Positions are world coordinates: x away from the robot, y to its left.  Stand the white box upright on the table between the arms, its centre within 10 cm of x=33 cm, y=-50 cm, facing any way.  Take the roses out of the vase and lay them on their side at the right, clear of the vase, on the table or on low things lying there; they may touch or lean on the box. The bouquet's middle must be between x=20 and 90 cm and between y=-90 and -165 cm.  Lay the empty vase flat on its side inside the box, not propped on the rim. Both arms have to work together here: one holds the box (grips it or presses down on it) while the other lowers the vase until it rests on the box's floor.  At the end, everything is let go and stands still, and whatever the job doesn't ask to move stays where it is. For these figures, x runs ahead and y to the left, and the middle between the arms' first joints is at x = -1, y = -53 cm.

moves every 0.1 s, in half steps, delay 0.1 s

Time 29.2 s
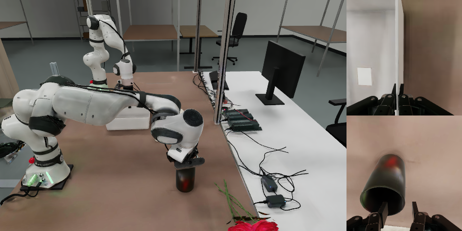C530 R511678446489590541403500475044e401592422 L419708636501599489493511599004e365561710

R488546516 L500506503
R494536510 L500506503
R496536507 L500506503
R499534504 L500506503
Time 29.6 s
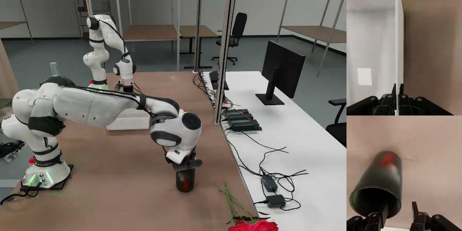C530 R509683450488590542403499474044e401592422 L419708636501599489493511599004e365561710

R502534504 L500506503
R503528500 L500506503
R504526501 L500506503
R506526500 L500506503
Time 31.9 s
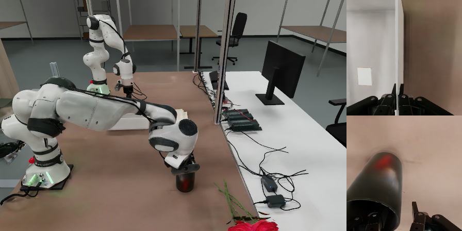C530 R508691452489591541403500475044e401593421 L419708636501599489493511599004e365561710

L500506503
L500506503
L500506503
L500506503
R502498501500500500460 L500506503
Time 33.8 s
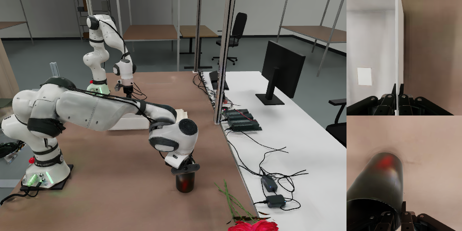C530 R508691452489591541403499476011e401593421 L419708636501599489493511599004e365561710

R503400500 L500506503
R503390500 L500506503
R498390496 L500506503
R493414496 L500506503
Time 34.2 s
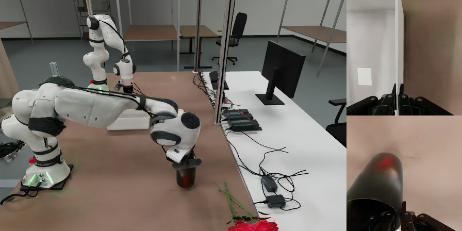C530 R510683452489590541403499476011e400592422 L419708636501599489493511599004e365561710

R489438498 L500506503
R489456501 L500506503
R487464502 L500506503
R487466502 L500506503
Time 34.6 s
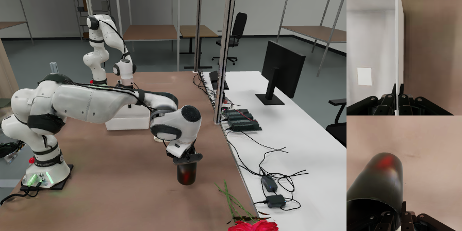C530 R510678452489591540403499476011e400590423 L419708636501599489493511599004e365561710

R490466502 L500506503
R490466502 L500506503
R490466502 L500506503
R490466502 L500506503
R490466502 L500506503
R490468499 L500506503
R490476496 L500506503
R493486496 L500506503
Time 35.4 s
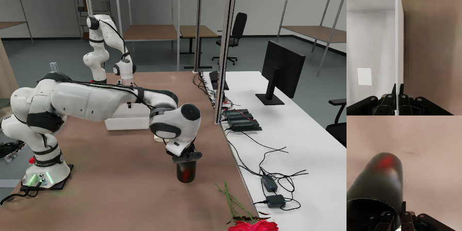C530 R510674452489590542403499477011e399589423 L419708636501599489493511599004e365561710

R494498498 L500506503
R494508500 L500506503
R494512500 L500506503
R494512500 L500506503
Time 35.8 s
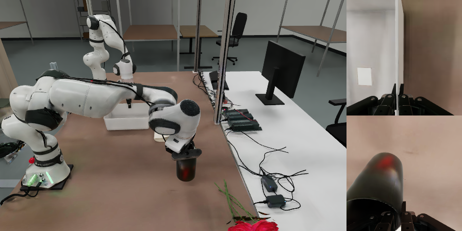C530 R509672452489591541403499477011e398588424 L419708636501599489493511599004e365561710

R496512499 L500506503
R496512499 L500506503
R498510499 L500506503
R500508500 L500506503
R500506500 L500506503
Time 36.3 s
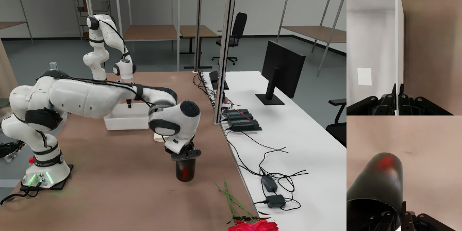C530 R509672452489590541403498477011e398587424 L419708636501599489493511599004e365561710

R500506500 L500506503
R500506500 L500506503
R500506500 L500506503
R487494521500490497490 L500506503
R476482543500482497490 L500506503
R465468562500476497490 L500506503
R454458574498472499490 L500506503
R449452577498470499490 L500506503
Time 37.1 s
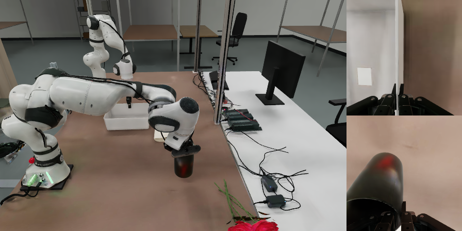C530 R506670458486590541405500469011e397586425 L419708636501599489493511599004e365561710

R460464552498478499490 L500506503
R459468550498478499490 L500506503
R459468550500476500490 L500506503
R455466561500472500490 L500506503
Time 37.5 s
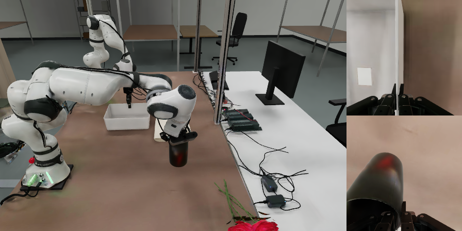C530 R500665468481590538410499457011e395581429 L419708636501599489493511599004e365561710

R465470549500478500490e489474525 L500506503
R464470553500478497490e486472528 L500506503
R463470555498476499490 L500506503
R458470567497472497490 L500506503
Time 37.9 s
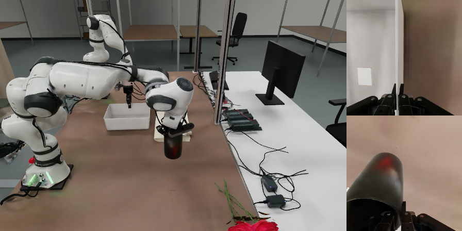C530 R494661477476590537416500446011e394578432 L419708636501599489493511599004e365561710

R468474555497478497490 L500506503
R467476559497476497490 L500506503
R466478560498474499490 L500506503
R462476571500470497490 L500506503
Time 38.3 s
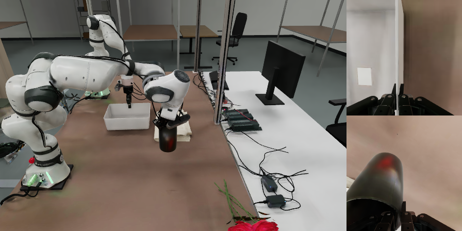C530 R487658487472590533423499436011e392575435 L419708636501599489493511599004e365561710

R473480556500478497490e496482531 L500506503
R471482560500476497490e494480534 L500506503
R469482560498474496490 L500506503
R464482569498472496490 L500506503
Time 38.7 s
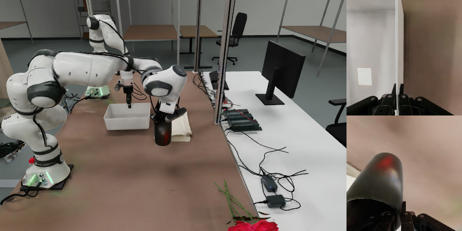C530 R481657497467590530432500427011e392573438 L419708636501599489493511599004e365561710

R473482556498478496490 L500506503
R473482559498478496490 L500506503
R470482562498476496490 L500506503
R465480570500472497490 L500506503
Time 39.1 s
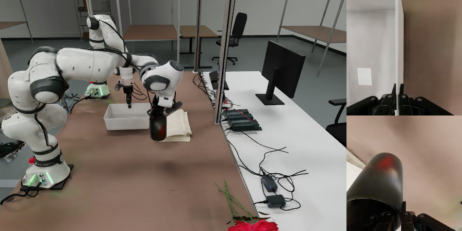C530 R475656507464590525441499419011e392571442 L419708636501599489493511599004e365561710

R475482556500478497490 L500506503
R474482560498478496490 L500506503
R475482563498478496490 L500506503
R468482570498474496490 L500506503
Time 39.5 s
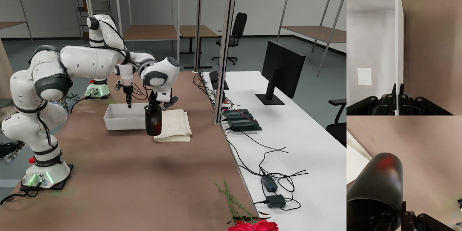C530 R469656517461590521451499413011e393571446 L419708636501599489493511599004e365561710

R478482555500478494490e499490534 L500506503
R478482558500478494490e500490537 L500506503
R477482560500478494490 L500506503
R471482570500476494490 L500506503
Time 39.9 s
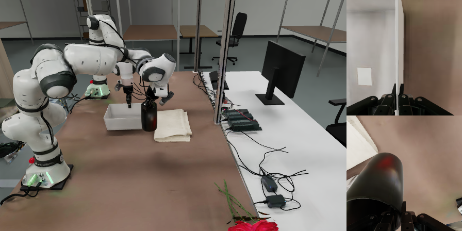C530 R463656527459590517461499408011e394570449 L419708636501599489493511599004e365561710

R480482557498482496490 L500506503
R476482561498482496490 L500506503
R475480563500482494490 L500506503
R472480571500480494490 L500506503
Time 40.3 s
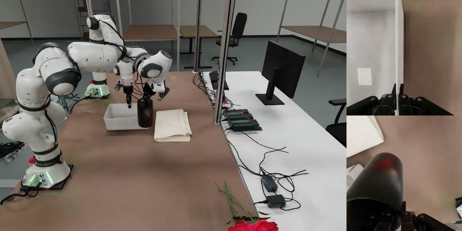C530 R456655538457590512471499404011e395570454 L419708636501599489493511599004e365561710

R481480558500484494490 L500506503
R479482561500484494490 L500506503
R478480565500484494490 L500506503
R474480573500484494490 L500506503
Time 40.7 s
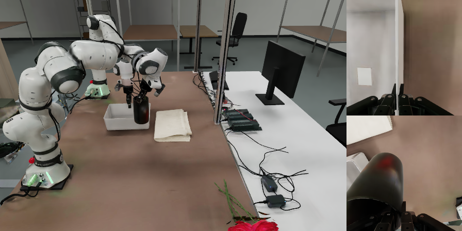C530 R450655547457590509479499402011e396570458 L419708636501599489493511599004e365561710

R484480561500488494490e507500535 L500506503
R483480565499490492490e505500536 L500506503
R482480569499492492490 L500506503
R477480578499492492490 L500506503
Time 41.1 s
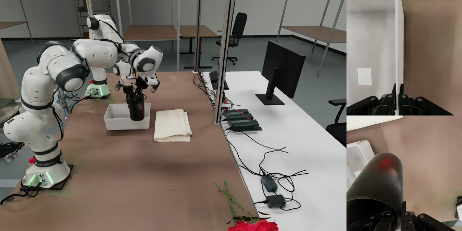C530 R443655556456590505487499401011e397570463 L419708636501599489493511599004e365561710

R489482565501496490490 L500506503
R486482570501496490490 L500506503
R487484573501498490490 L500506503
R479484582502498489490 L500506503
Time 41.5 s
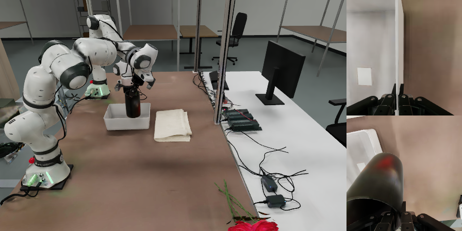C530 R435655565457590503492499400011e397570467 L419708636501599489493511599004e365561710

R489486570502498489490 L500506503
R487486573502498489490 L500506503
R487486576501498487490 L500506503
R482488585501498487490e502506552 L500506503
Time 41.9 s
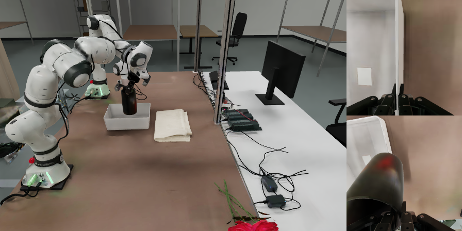C530 R428654574458591501495499400011e397570471 L419708636501599489493511599004e365561710

R494488571501498487490e502506544 L500506503
R500490579502500483490 L500506503
R507490586501502480490 L500506503
R515490580501502480490 L500506503
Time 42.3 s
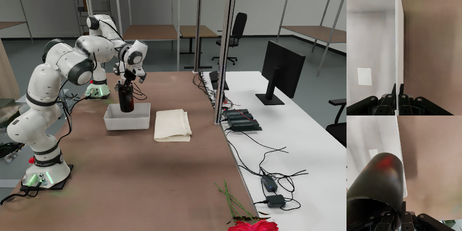C530 R422655583460592500498499400011e396570477 L419708636501599489493511599004e365561710

R521504585501502472490 L500506503
R525520590502502464490 L500506503
R532548576503504457490 L500506503
R531568559503504454490 L500506503
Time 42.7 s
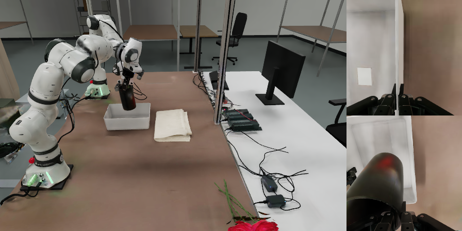C530 R421658594474596499498499400011e396571484 L419708636501599489493511599004e365561710

R529562536502504462490 L500506503
R530570521500502460490 L500506503
R532570515501502456490 L500506503
R531558516500502457490e466484524 L500506503
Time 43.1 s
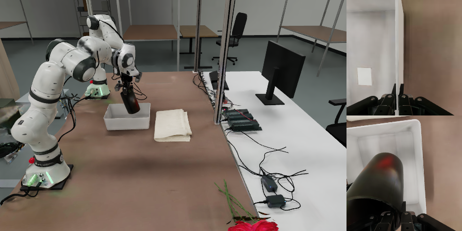C530 R423669597487599499498499400011e395571487 L419708636501599489493511599004e365561710

R524550515501502459490e464484527 L500506503
R522538517502500462490 L500506503
R522528517502500464490 L500506503
R522520517502500467490 L500506503
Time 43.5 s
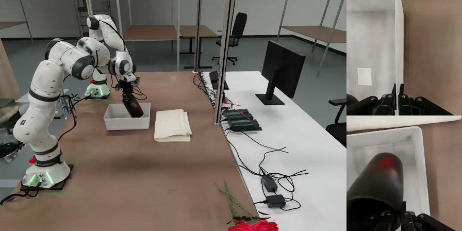C530 R424680598501600498497498400011e393571490 L419708636501599489493511599004e365561710

R520510517502500473490 L500506503
R518506519504500477490 L500506503
R517504520504498480490 L500506503
R516504522506498481490 L500506503
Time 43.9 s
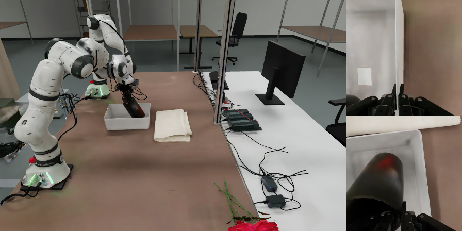C530 R425685597508600497496497400011e392571492 L419708636501599489493511599004e365561710

R514504520504498483490 L500506503
R513506522504498483490 L500506503
R512506523504498483490 L500506503
R510502525506498484490 L500506503
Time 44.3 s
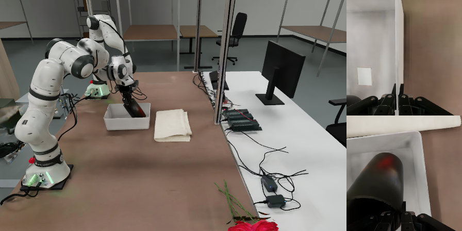C530 R426687597511599497496497400011e392571492 L419708636501599489493511599004e365561710

R507496525506498487490 L500506503
R507492525505498488490 L500506503
R510490525505498488490 L500506503
R510490525505498488490 L500506503
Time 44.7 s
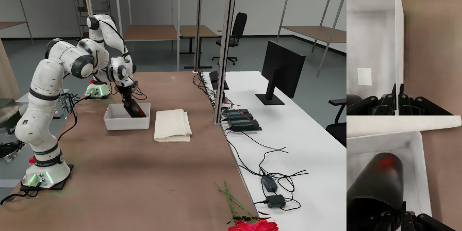C530 R426688596512599497496497400011e391571493 L419708636501599489493511599004e365561710

R510490525505498488490 L500506503
R509490526505498488490 L500506503
R509488526505498488490 L500506503
R507490522504498490490 L500506503
R508490521504500490490 L500506503
R510490519504500490490 L500506503
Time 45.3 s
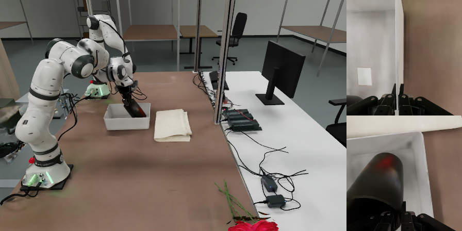C530 R425688597513599497497498400011e391571493 L419708636501599489493511599004e365561710

R510490519504500493490 L500506503
R508490518504498493490 L500506503
R510490516504498493490 L500506503
R510494519504498493490 L500506503
R508498521504498493490 L500506503
R508502521504498493490 L500506503
R507504522504498493490 L500506503
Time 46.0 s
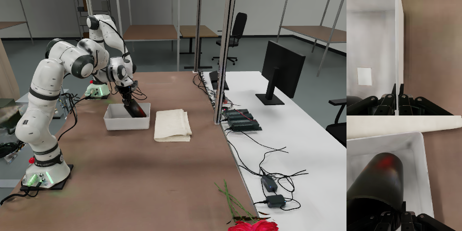C530 R426688597514599497496498400011e391571493 L419708636501599489493511599004e365561710

R505508525504498493490 L500506503
R502512525504498493490 L500506503
R489514525504498493490 L500506503
R479518524504498493490 L500506503
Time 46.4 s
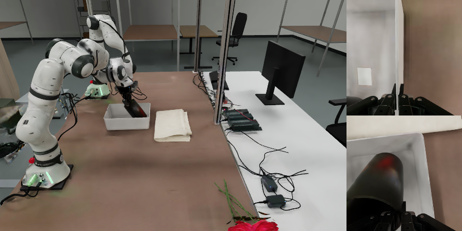C530 R426689598515599497496498400011e391571494 L419708636501599489493511599004e365561710

R466520524504498490490 L500506503
R459522520505498488490 L500506503
R449530516503498487490 L500506503
R440540511503498484490 L500506503
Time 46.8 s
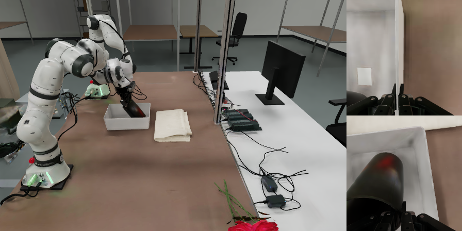C530 R422690599518598497496498400011e390571495 L419708636501599489493511599004e365561710

R500500500500500500490 L500506503
R500500500 L500506503
R513494501 L500506503
R506496505 L500506503
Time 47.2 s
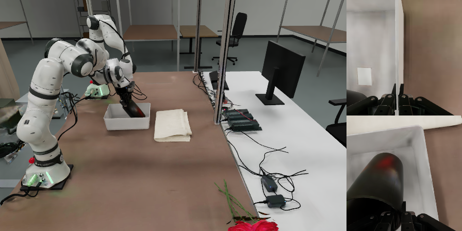C530 R422690598518598497494498400011e390571495 L419708636501599489493511599004e365561710

R505496507 L500506503
R505496507 L500506503
R496502507500496497490 L500506503
R491506508501494496490 L500506503
R479514508502492494490 L500506503
R471522509502492491490 L500506503
R454534510503492487490 L500506503
R438546510503494484490 L500506503
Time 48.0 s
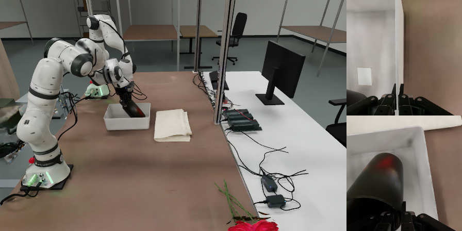C530 R421691598522598497495498400011e388570496 L419708636501599489493511599004e365561710

R427558508502494483490 L500506503
R420570507502494483490 L500506503
R418584506501494480490 L500506503
R417596504500494479490 L500506503
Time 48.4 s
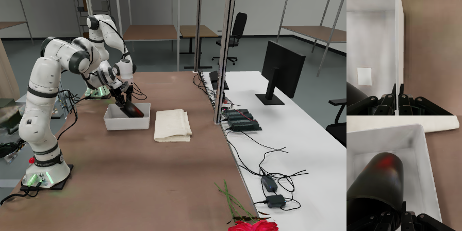C530 R417693599534594498495499400011e384569498 L419708636501599489493511599004e365561710

R424604502500494479490 L500506503
R433610500498494477490 L500506503
R448612499497494482490 L500506503
R459612499495496485490 L500506503
